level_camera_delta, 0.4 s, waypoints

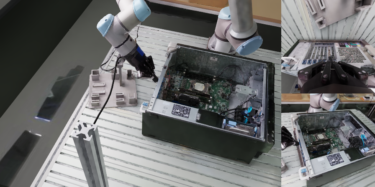R 71 851 801, 62 76 -19, 30 0 96, 0. Camera 998, 1 76 65, 100 -1 0

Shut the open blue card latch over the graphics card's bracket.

R486496504500500500540
